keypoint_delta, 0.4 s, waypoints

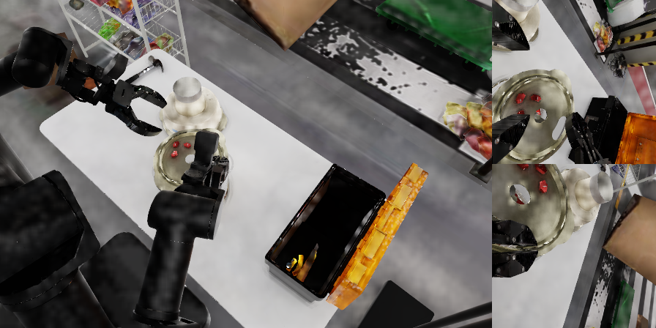R -73 831 527, 18 64 75, 97 2 -24, 6. L -231 773 631, 77 64 -2, -2 0 -100, 90. Camera 1024, 0 85 53, 100 0 0

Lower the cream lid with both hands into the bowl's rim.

R500500500505500498494500501 L529520500505500557497500462
